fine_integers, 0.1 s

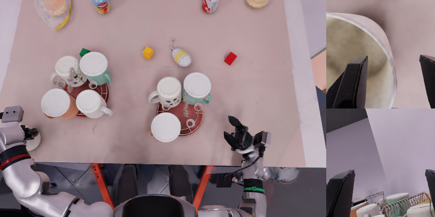R 252 -223 197, 48 64 60, 88 -40 -27, 55. L 260 437 83, 24 6 -97, 12 -99 -3, 39. Camera 137 -5 853, 26 -3 -97, -2 -100 2
25243,-22319,19748,-10183,-3085,-17155,5458,25952,43685,8283,-30647,-1857,-3758,3926

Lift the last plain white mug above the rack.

25248,-22314,19738,-10182,-3086,-17161,5524,26034,43705,7427,-30676,-1959,-3789,3531
